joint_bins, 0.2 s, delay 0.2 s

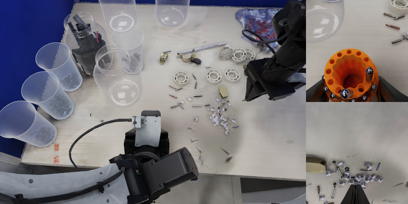R joints -4 105 79 -69 -8 65, 312 -229 83, -9 15 -99, -94 -35 3, 3. L joints -67 89 29 -5 -51 -57, 225 39 42, 82 7 -57, 6 -100 -3, 53. Camera 51 4 564, 44 4 -90, 5 -100 -2

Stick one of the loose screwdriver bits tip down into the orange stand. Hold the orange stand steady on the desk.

128 128 128 128 128 128 0 128 128 128 128 128 128 110
